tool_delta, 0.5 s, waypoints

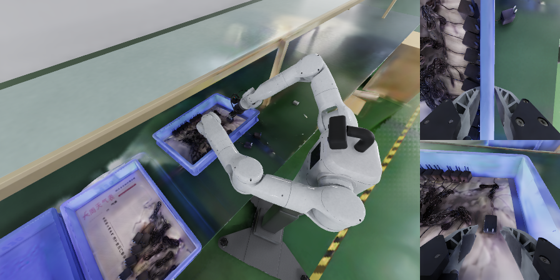R 155 881 899, -36 87 35, 69 -1 72, 50. L 28 864 592, 16 98 9, 71 -5 -70, 23. Camera 999, 0 79 61, 100 1 0

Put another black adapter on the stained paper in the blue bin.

R416469366506499491515 L500500500500500500477
